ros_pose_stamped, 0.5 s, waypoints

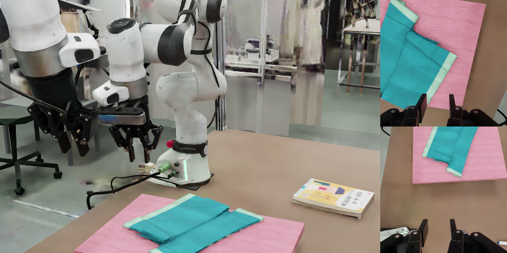R 213 -377 446, -2 34 -94, 100 5 0, 38. L 121 -15 289, -1 16 -99, -98 -22 -3, 38. Camera 819 -1105 776, -43 85 -30, 89 45 0
right_pose: {position: {x: 0.2127, y: -0.3773, z: 0.4464}, orientation: {x: -0.680, y: -0.712, z: -0.121, w: 0.127}}
right_gripper: {position: 0.0381}
left_pose: {position: {x: 0.1210, y: -0.0149, z: 0.2894}, orientation: {x: -0.779, y: 0.622, z: 0.052, w: 0.059}}
left_gripper: {position: 0.0376}

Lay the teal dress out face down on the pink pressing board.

right_pose: {position: {x: 0.2060, y: -0.3516, z: 0.4282}, orientation: {x: -0.682, y: -0.713, z: -0.109, w: 0.120}}
right_gripper: {position: 0.0384}
left_pose: {position: {x: 0.0921, y: -0.0303, z: 0.1797}, orientation: {x: -0.605, y: 0.791, z: 0.055, w: 0.068}}
left_gripper: {position: 0.0384}
